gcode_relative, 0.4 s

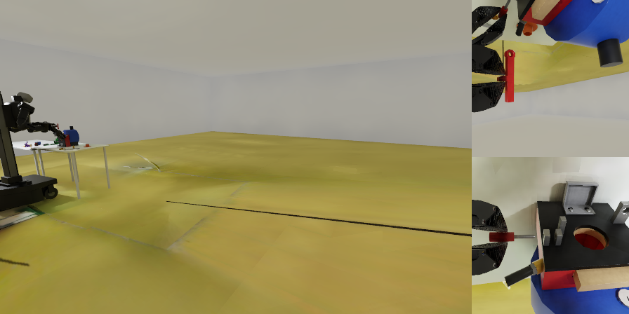R 384 -238 138, 70 21 -68, 70 -7 71, 13. L 357 -127 319, 58 -81 -13, -3 -18 98, 8. Camera -1644 -3842 562, 90 38 -21, 39 -92 0

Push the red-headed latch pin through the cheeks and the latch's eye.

T1 G91 G1 X0.0 Y0.2 Z0.3 A0.0 B0.0 C0.0 S0.0
T2 G91 G1 X7.4 Y-15.1 Z-78.7 A-7.1 B5.9 C4.7 S0.0
